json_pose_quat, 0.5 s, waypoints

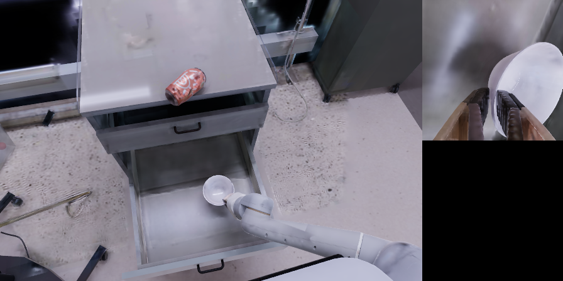R 463 -155 -414, 47 20 -86, 79 34 51, 7. Camera 157 -10 672, 47 -13 -87, -26 -97 0
{"arm": {"position": [0.463, -0.155, -0.414], "rotation": [0.148, 0.530, 0.805, 0.222], "gripper": 0.007}}

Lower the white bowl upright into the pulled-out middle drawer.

{"arm": {"position": [0.463, -0.153, -0.432], "rotation": [0.148, 0.529, 0.805, 0.224], "gripper": 0.000}}
